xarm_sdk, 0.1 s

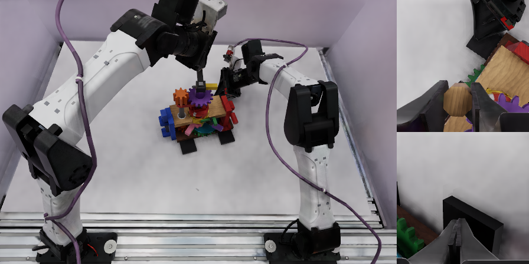R 488 -81 24, 13 73 -67, 25 -68 -69, 0. L 449 -20 252, 58 -49 -65, -64 -77 2, 18. Camera -2 3 704, 46 -3 -89, 0 -100 3
right.set_servo_cartesian([488.2, -80.7, 24.3, -134.5, -15.8, 4.6])
right.set_gripper_position(0)
left.set_servo_cartesian([449.1, -19.9, 251.6, 178.7, -49.6, -38.5])
left.set_gripper_position(181)

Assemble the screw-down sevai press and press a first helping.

right.set_servo_cartesian([485.1, -83.7, 15.6, -136.6, -14.6, 4.7])
left.set_servo_cartesian([447.3, -21.8, 252.6, 179.8, -49.4, -39.3])
left.set_gripper_position(0)
